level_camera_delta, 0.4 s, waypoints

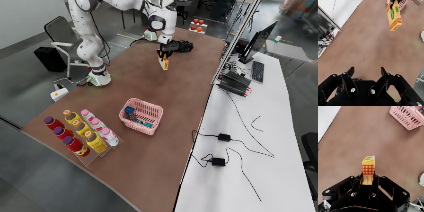R 79 584 913, -1 100 4, -96 0 -29, 32. L 213 463 1327, 0 97 -24, -99 -3 -10, 91. Camera 879, 5 80 59, 100 -6 0

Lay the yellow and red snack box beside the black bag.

R523510591502522501468 L456527450494520498500
